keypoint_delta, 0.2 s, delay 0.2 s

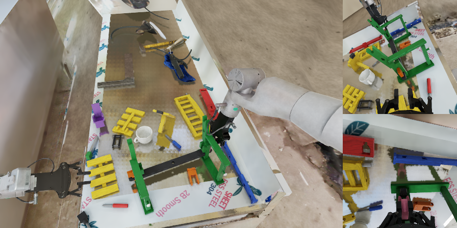R 148 609 444, -21 97 -9, 37 -1 -93, 12. L -236 554 277, 86 40 31, 14 40 -91, 18. Camera 694, 0 73 68, 100 0 0

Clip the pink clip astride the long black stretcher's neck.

R499510499505499490497500511 L500500500500498504501502495
